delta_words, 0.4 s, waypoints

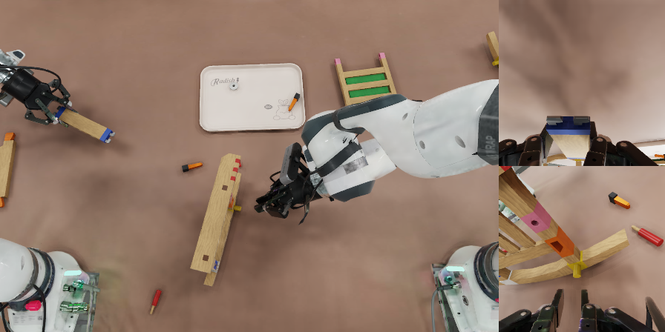R 8 978 258, -76 63 -15, 18 43 89, 21. L -528 971 511, 63 70 -33, 47 -1 88, 38. Camera 1034, -2 94 35, 100 2 0

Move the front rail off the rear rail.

R right 0 tipaway 0 open 1 L right 49 down 7 away 26 tipleft 1 close 38
